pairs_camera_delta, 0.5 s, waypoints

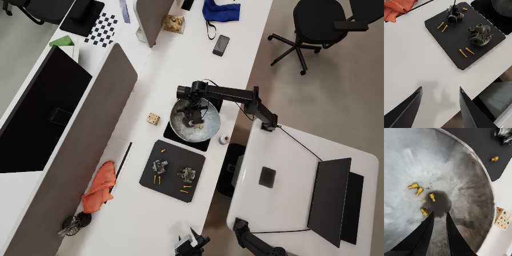R -11 -58 882, -17 55 82, -95 14 -28, 21. L -26 483 715, -39 -39 84, 82 -56 12, 59. Camera 967, 1 -20 -98

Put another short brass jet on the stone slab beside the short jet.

R: position x=+6 y=+7 z=+43 rotation rx=+1.8 ry=+5.2 rz=-7.1 grip=-1 | L: position x=+0 y=+0 z=+0 rotation rx=+0.0 ry=+0.1 rz=+0.0 grip=+1
